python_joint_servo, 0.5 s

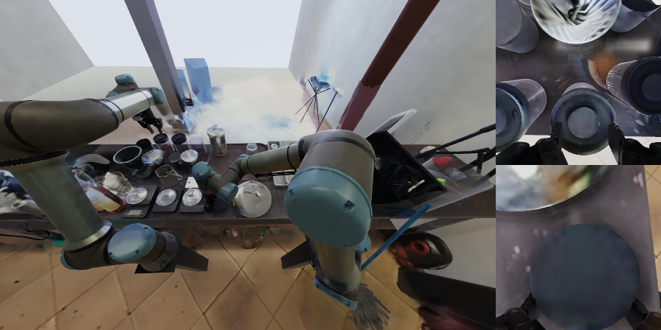R joints 145 -62 106 -133 -90 -23, 226 164 7, -1 -1 -100, -98 20 1, 85. L joints 94 -64 78 -105 -91 5, 654 568 185, 0 0 -100, 0 100 0, 51. Camera -115 -1 755, 64 -3 -77, -3 -100 2
right.servo_j([2.524, -1.090, 1.842, -2.326, -1.578, -0.398])
right.gripper.move(0.085)
left.servo_j([1.649, -1.112, 1.361, -1.829, -1.583, 0.094])
left.gripper.move(0.051)

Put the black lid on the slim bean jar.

right.servo_j([2.519, -1.198, 1.802, -2.202, -1.572, -0.396])
right.gripper.move(0.070)
left.servo_j([1.647, -1.143, 1.251, -1.666, -1.610, 0.101])
